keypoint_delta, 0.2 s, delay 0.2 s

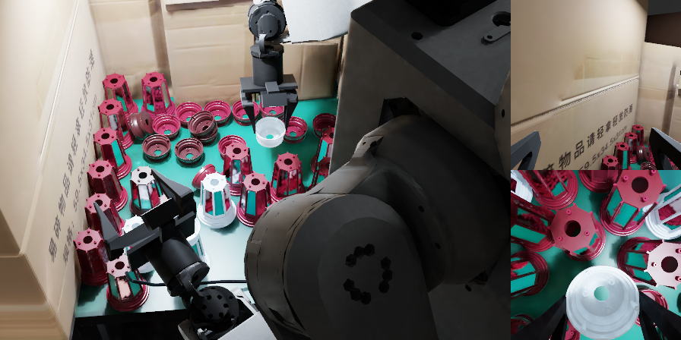R 30 980 880, 5 91 -41, -99 1 -10, 57. L -175 765 560, -58 -20 79, 81 -3 59, 89. Camera 1109, 0 79 62, 100 0 0

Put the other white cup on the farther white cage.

R457466461486500500510498501 L500500500500500500500500500
